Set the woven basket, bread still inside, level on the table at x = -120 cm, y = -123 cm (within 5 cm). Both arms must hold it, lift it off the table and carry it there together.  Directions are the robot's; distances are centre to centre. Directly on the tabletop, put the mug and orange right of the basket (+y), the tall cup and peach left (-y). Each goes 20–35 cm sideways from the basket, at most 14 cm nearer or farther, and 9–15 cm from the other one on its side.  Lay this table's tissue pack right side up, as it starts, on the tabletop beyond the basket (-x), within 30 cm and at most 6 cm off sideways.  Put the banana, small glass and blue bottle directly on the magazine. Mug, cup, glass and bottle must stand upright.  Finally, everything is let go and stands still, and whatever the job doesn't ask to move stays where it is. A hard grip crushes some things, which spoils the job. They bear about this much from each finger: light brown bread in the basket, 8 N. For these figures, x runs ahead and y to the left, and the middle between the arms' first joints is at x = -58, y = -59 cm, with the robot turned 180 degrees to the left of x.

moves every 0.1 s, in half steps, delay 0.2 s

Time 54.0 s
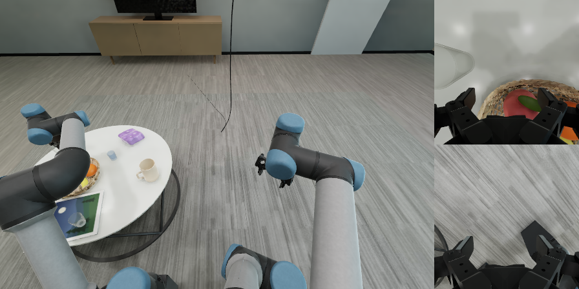C546 R553658355500600499576499435085 L298692423496600509598506482085

L623510399486584498500
L606510407488574497500
L586508422492560499500
L563504440495544498500
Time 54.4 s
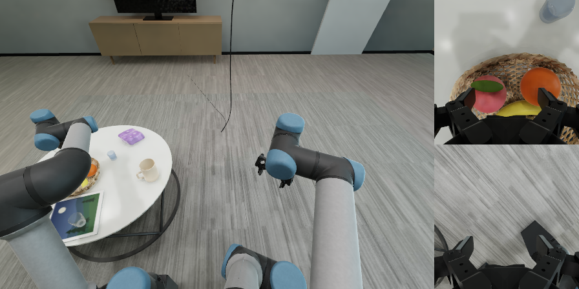C546 R553658355500600499576499435085 L314695410499600502585502447085

L541498461496528498500
L523494477498516499500
L511492490500508500500
L504490495
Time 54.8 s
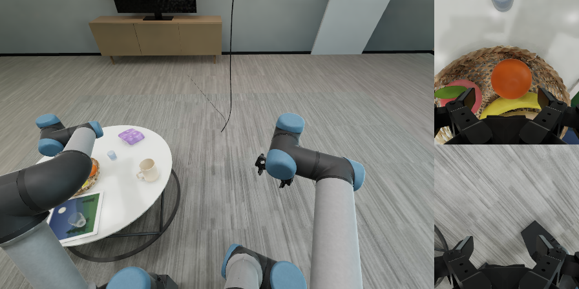C546 R553658355500600499576499435085 L321696404501600499574499433085

L502490496
L501490498
L500492500
L500496500
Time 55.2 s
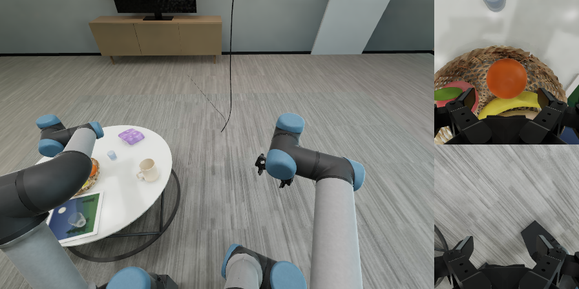C546 R553658355500600499576499435085 L322696403501600499573499432085

hold
hold
hold
hold
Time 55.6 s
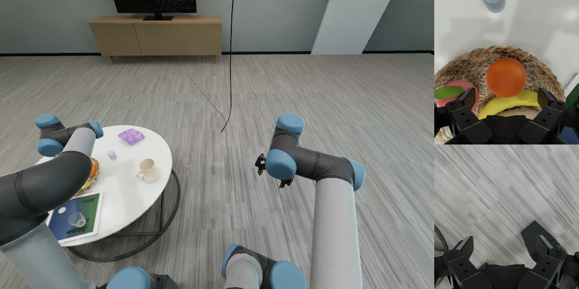C546 R553658355500600499576499435085 L322695403500600500573500432085

L499506502500514500500
L501510503500530500500
L501516503500544500500
L502520505500554500500
L501530503500544500500
L501538503500530500500
L501544503498518499500
